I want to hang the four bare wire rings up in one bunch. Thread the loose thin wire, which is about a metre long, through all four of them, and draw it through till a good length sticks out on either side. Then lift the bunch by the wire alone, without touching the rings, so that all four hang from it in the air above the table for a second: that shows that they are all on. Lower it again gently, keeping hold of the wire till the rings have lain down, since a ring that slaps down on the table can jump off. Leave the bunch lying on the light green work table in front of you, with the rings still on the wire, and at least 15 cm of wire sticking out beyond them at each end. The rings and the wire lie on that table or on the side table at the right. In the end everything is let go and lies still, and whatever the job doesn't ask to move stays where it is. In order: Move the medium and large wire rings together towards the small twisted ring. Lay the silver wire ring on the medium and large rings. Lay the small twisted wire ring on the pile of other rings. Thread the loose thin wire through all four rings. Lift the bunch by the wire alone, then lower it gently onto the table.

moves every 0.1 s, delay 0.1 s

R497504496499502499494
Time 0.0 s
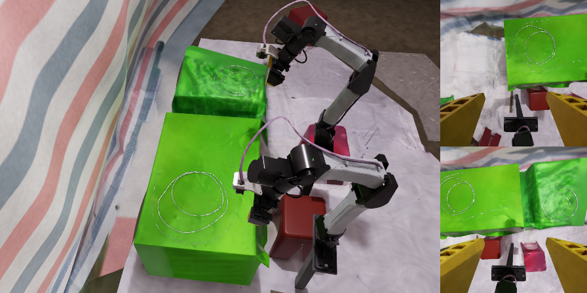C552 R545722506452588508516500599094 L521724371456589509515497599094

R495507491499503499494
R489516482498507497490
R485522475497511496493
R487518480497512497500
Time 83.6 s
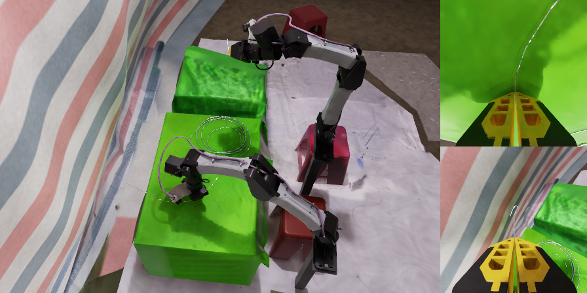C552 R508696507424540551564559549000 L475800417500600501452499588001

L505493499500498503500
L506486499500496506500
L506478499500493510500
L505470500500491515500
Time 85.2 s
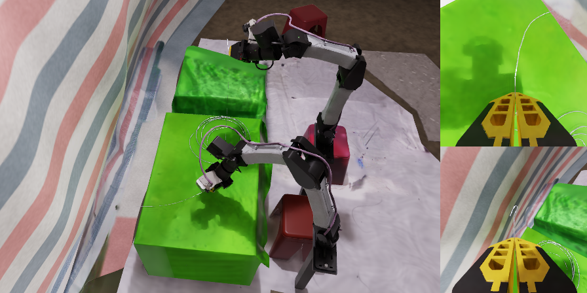C552 R508696507424540551564559549000 L488784420445582485437472573001

L494437506502483535500
L496437505502483535500
L498440503502484533500
L499442501503485531500
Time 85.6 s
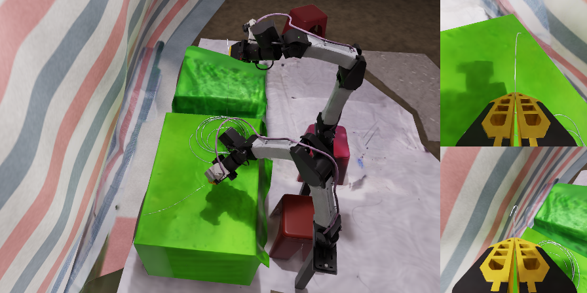C552 R508696507424540551564559549000 L490777423430566474438461568000

L498447499504487527500
L497451498505489523500
L496457498506492518500
L496461498506495515500
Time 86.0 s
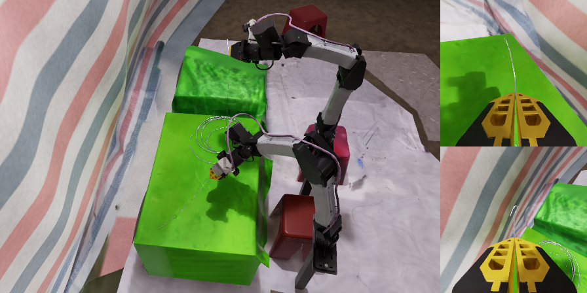C552 R508696507424540551564559549000 L490772423423555467439454564000

L497464500507496513500
L497466501507497512500
L498467501507498511500
L498467502507498510500
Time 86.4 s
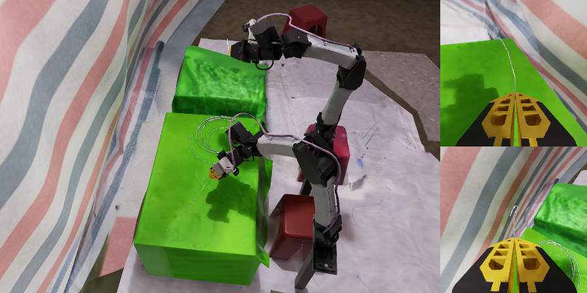C552 R508696507424540551564559549000 L489770423422553466440452563000

L498471501506498509500
L498479501504499506500
L498490501502499503500
L499497501
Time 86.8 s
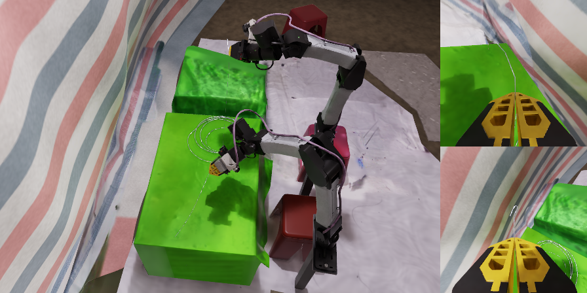C552 R508696507424540551564559549000 L489763423419548467443444560000

hold
hold
hold
hold
